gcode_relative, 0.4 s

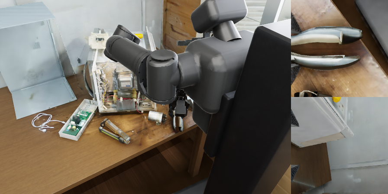R 524 -166 298, 90 23 -36, 18 -97 -18, 60. L 266 -17 15, 16 -8 -98, 46 89 0, 50. Camera -489 473 870, 72 -29 -63, -38 -93 0

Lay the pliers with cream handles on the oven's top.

T1 G91 G1 X0.0 Y0.0 Z0.0 A0.0 B0.0 C0.0 S60.4
T2 G91 G1 X0.9 Y0.0 Z10.4 A0.2 B0.0 C0.0 S8.4
